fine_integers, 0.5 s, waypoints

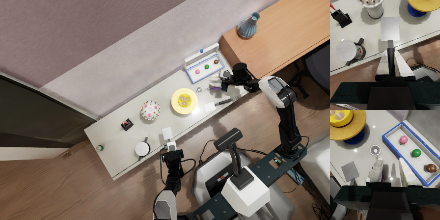R 485 -241 79, 60 53 -60, 67 -74 3, 40. L 332 180 145, 60 -25 -76, -40 -92 -1, 16. Camera 350 197 1418, 12 -8 -99, -59 -81 0
48483,-24120,7889,-23901,-9403,-12110,3982,33195,17991,14526,27657,-5843,10336,1589

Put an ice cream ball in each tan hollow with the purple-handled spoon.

44397,-23760,4434,-22335,-12012,-10353,4090,33194,17984,14511,27658,-5846,10331,0
